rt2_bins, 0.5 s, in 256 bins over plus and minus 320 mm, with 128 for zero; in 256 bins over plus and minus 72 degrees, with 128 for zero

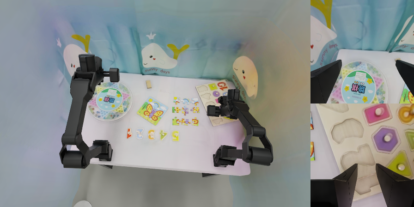R 271 -334 46, 33 -1 -94, -3 -100 0, 29. L 351 316 299, 78 3 -62, 2 -100 -1, 86. Camera -149 42 953, 46 1 -89, 5 -100 1

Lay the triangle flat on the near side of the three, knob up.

0 124 107 128 128 128 102 171 128 128 128 128 128 128 0
